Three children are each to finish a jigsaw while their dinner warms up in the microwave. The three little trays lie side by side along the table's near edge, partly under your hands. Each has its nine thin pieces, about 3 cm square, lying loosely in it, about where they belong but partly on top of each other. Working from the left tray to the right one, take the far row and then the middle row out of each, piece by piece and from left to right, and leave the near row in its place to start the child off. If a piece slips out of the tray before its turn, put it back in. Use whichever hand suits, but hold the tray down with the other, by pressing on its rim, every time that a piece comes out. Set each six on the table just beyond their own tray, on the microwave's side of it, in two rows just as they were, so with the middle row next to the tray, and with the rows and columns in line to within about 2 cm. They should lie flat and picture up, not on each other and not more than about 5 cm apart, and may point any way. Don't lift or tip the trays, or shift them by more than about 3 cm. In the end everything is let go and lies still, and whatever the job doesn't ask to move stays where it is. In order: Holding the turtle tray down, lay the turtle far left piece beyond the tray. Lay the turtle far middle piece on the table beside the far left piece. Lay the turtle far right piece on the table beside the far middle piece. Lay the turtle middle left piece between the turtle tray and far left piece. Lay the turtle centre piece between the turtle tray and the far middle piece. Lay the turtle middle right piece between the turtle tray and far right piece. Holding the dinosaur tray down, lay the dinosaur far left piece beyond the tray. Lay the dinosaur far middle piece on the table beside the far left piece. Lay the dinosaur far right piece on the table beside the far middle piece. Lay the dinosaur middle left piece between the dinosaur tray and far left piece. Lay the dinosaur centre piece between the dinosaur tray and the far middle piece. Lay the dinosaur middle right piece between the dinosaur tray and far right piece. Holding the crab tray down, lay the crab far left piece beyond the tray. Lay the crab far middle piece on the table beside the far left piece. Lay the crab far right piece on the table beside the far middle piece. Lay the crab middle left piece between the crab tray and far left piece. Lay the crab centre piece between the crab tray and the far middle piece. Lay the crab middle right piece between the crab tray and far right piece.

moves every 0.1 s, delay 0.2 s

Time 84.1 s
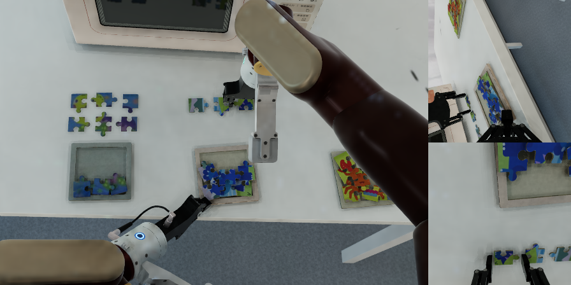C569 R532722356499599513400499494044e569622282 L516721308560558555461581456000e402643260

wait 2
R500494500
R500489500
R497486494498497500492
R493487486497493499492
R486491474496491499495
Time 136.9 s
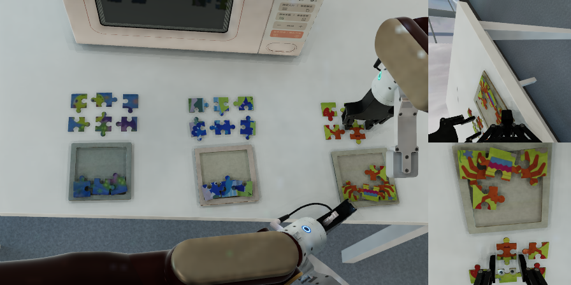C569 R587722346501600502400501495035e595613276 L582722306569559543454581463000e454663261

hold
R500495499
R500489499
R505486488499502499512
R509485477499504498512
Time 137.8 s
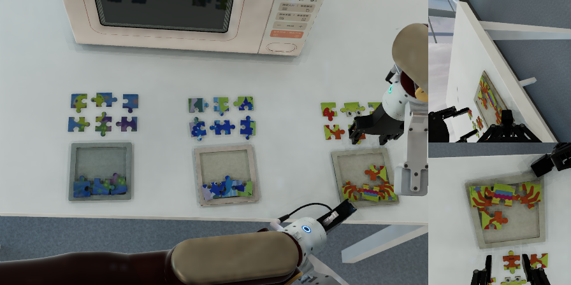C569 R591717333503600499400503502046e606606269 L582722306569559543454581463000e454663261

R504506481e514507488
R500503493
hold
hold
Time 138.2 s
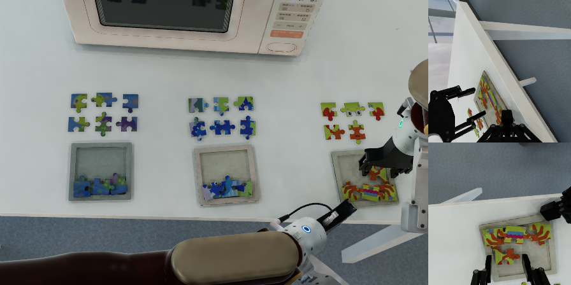C569 R594719321505600496400505507046e615605262 L582722306569559543454581463000e454663261

hold
R500503500 L499502500
R500506500 L499502500
R500507500 L499502500
R500506500 L499502500
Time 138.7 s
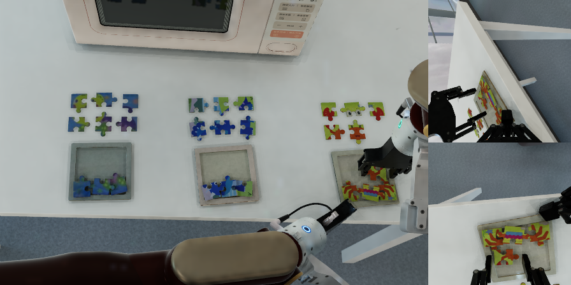C569 R594720321505600497400505507046e615605262 L582722306569559543454581463000e454663261

R500504501 L499502500
R500503501 L498502500
R500502500 L498502500
R500502499 L499502500
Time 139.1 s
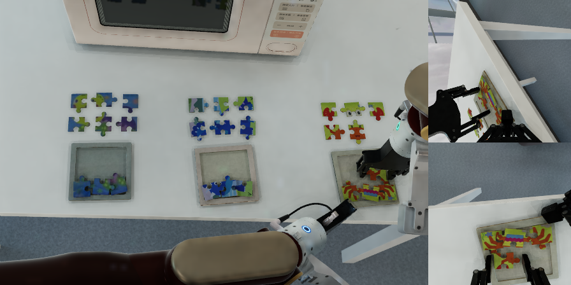C569 R594722321505600497400505507046e614606262 L582722306569559543454581463000e454663261

R500502499500500500486e502505499 L499502500
R500502499500500500486e502506499 L499502500
R499502498499500500491 L499502500
R500501498499500500495 L499502500
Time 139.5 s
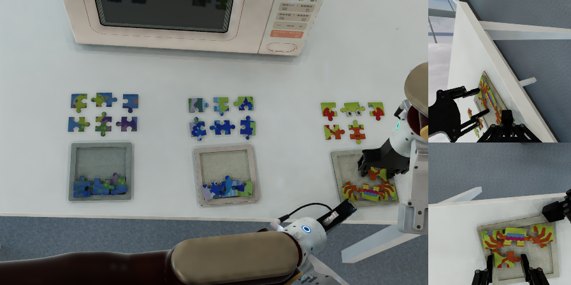C569 R594722322505600497400505507040e614607262 L582722306569559543454581463000e454663261

R500498498499500500495 L499502500
R500495498500500500495 L499502500
R501487503501499500505
R502480509501497501500 L499501501
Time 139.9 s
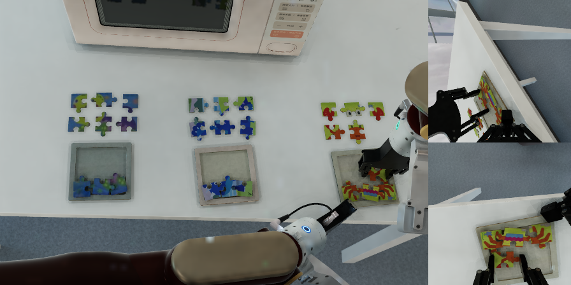C569 R594722321505600496400505507038e615607262 L582722306569559543454581463000e454663261

R501485509
R501493507
R500498502
R500498502
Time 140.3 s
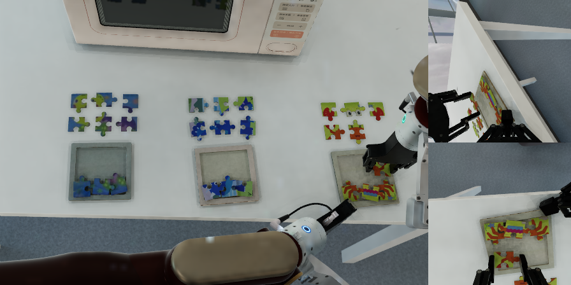C569 R594717322504600497400504504038e615605261 L582722306569559543454581463000e454663261

R500498502
R500498502
R500498502
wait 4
R502500511501499500500 L499502500
R504501521501497501500 L499502500
R504504534501496502500 L499502500
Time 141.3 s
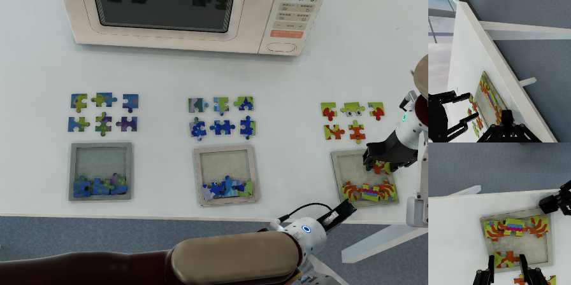C569 R594717324504600498400504504038e614606262 L582722306569559543454581463000e454663261

R506507543502496502500 L499502500
R505510537502496502500 L499502500
R504513527501497502500 L499502500
R501513513e478507513 L499502500
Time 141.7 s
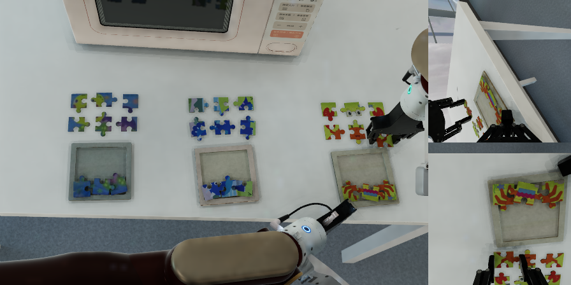C569 R597717338502600501400502497038e607610268 L582722306569559543454581463000e454663261

R500511503e487501507 L499502500
R504506499500499498514
R501502500500500499507 L499501501
hold
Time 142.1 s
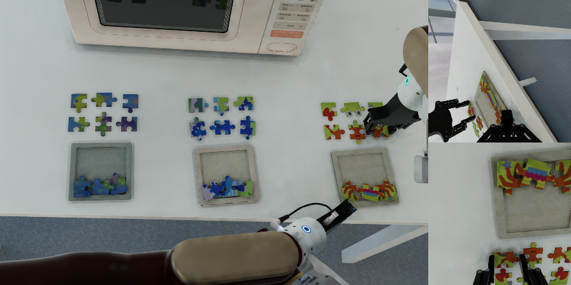C569 R598722343501600501400501495039e600614273 L582722306569559543454581463000e454663261

hold
hold
hold
R500495499 L499496500
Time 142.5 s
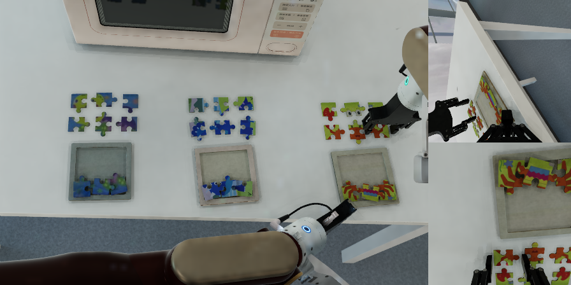C569 R598722343501600502400501495045e600613273 L582722306569559543454581463000e454663262

R500489499 L499491500
R504477497 L497478500500500500530
R508468494 L497464501502500499530
R513464490 L498456499503501497523
R515466487 L496457497503501498506
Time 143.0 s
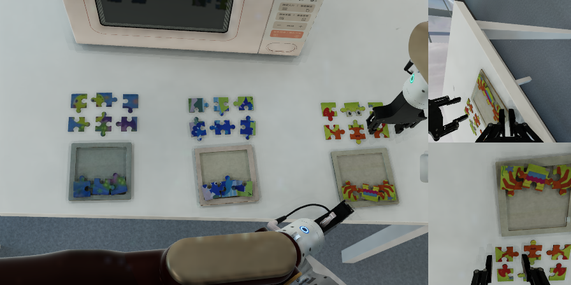C569 R599716341502600501400502495045e603610271 L579719304567562542452578461016e452662263

R513475488 L497467499
R510483491 L501473500503501498500
R505492495 L501483502
R502497498 L502487505
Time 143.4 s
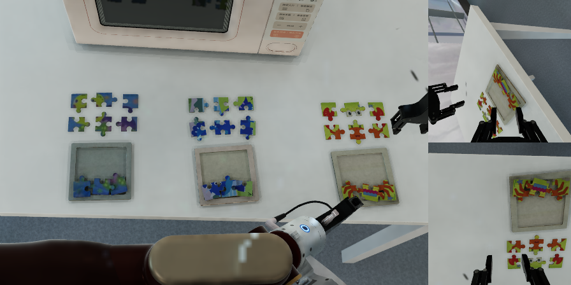C569 R605705337501600501400501495045e611602265 L577708302567561542452579462030e448659266

L503490504
L503490504
L503493502
L502496501
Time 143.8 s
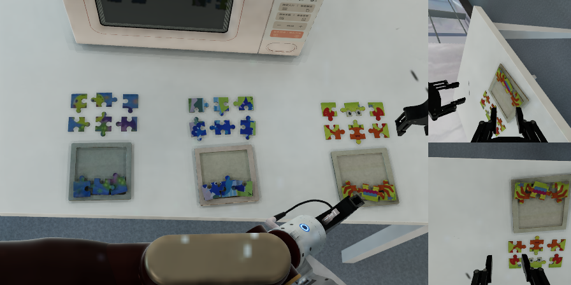C569 R606704336501600501400501495045e612601264 L576706303568560542452580463030e447658266

L502497500
L501498500
hold
hold
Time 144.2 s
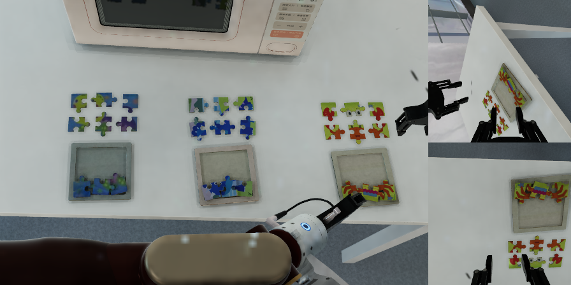C569 R606703336501600501400501495045e612601263 L577705303568559543453580463030e447658266

hold
hold
hold
hold
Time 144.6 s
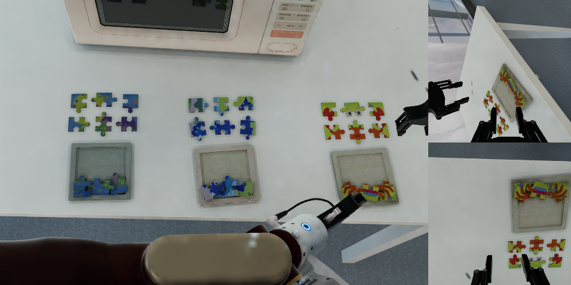C569 R606703336501600501400501495045e612601263 L577705303568559543453580463030e447658266

hold
hold
hold
hold
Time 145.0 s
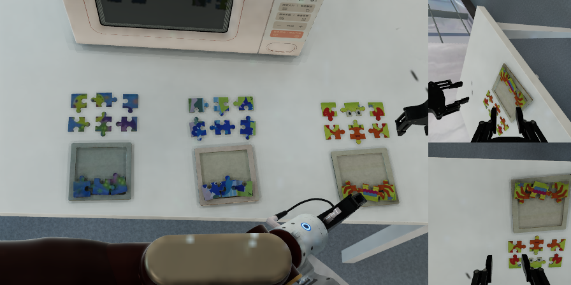C569 R606703336501600501400501495045e612601263 L577705303568559543453580463030e447658266

hold
hold
hold
hold
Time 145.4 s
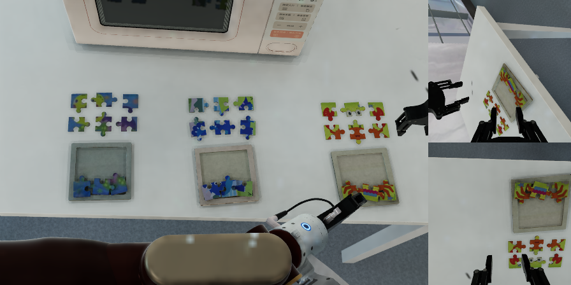C569 R606703336501600501400501495045e612601263 L577705303568559543453580463030e447658266

done
